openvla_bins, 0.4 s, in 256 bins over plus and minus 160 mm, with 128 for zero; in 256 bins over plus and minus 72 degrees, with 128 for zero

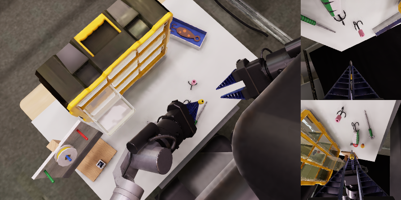R 219 -25 829, -67 30 68, 51 85 13, 28. L 149 14 882, 54 -48 69, -49 -85 -21, 5. Camera 1016, 0 -19 -98

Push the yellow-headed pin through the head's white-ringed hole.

107 139 143 109 139 150 65 128 128 128 128 128 128 0
